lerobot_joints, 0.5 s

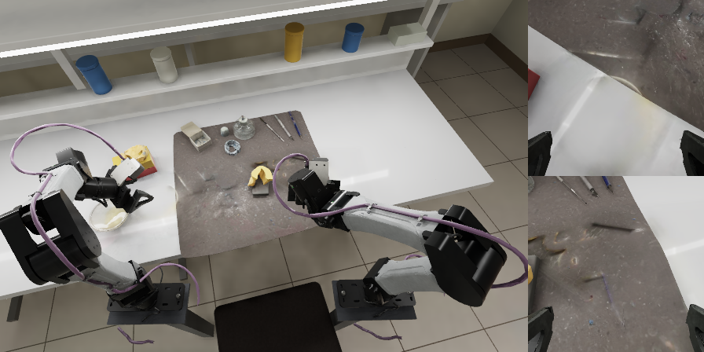R joints 45 76 36 -11 35 36, 293 -156 119, 77 -4 -63, -7 -100 -1, 89. L joints 30 86 54 -50 38 72, 288 355 115, 40 -48 -78, -72 -69 5, 89. Camera -150 -22 861, 54 1 -84, -1 -100 -2
{"right_j1.pos": 44.5, "right_j2.pos": 75.6, "right_j3.pos": 36.1, "right_j4.pos": -11.2, "right_j5.pos": 35.0, "right_j6.pos": 35.9, "right_grip.pos": 100, "left_j1.pos": 29.8, "left_j2.pos": 86.4, "left_j3.pos": 54.2, "left_j4.pos": -49.6, "left_j5.pos": 38.2, "left_j6.pos": 72.3, "left_grip.pos": 100}

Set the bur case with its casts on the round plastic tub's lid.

{"right_j1.pos": 22.9, "right_j2.pos": 57.1, "right_j3.pos": 26.2, "right_j4.pos": -11.7, "right_j5.pos": 17.4, "right_j6.pos": 15.0, "right_grip.pos": 100, "left_j1.pos": -17.4, "left_j2.pos": 63.0, "left_j3.pos": 33.7, "left_j4.pos": -19.4, "left_j5.pos": 3.5, "left_j6.pos": 4.2, "left_grip.pos": 100}
